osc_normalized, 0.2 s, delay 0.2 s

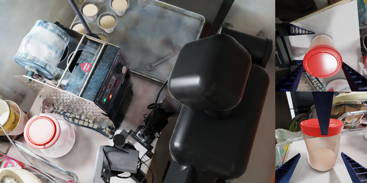R 214 179 42, 30 95 -7, 95 -31 0, 102. L 229 205 113, 0 1 -100, 30 95 1, 89. Camera 139 238 1221, 11 -28 -95, -93 -36 0

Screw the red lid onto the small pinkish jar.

[0.002, 0.010, 0.001, 0.000, 0.000, 0.000, -1.00, -0.015, -0.014, 0.000, 0.000, 0.000, 0.000, 0.06]
